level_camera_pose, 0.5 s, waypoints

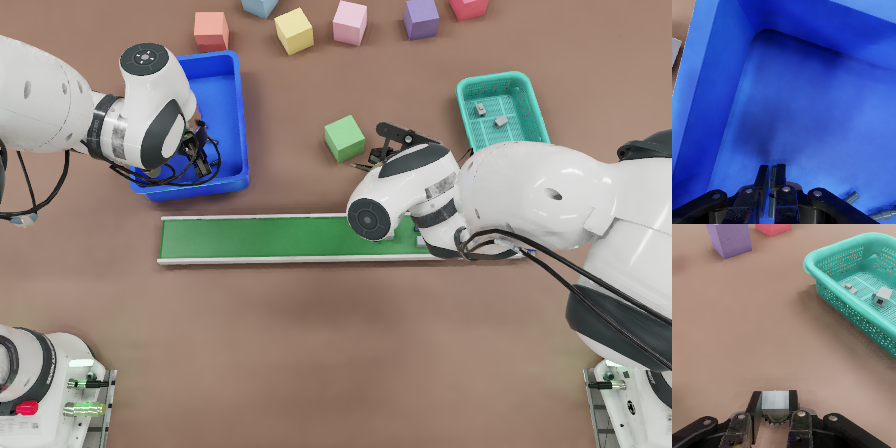R 132 1009 507, 28 71 65, 92 0 -39, 23. L -290 1016 496, 0 100 0, -45 0 89, 8. Camera 1038, -2 94 34, 100 2 0
R533752377528571565592500461023 L427754374500600500455500589008

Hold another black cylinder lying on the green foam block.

R533743377527571565592500461000 L429741375500600500455500589000
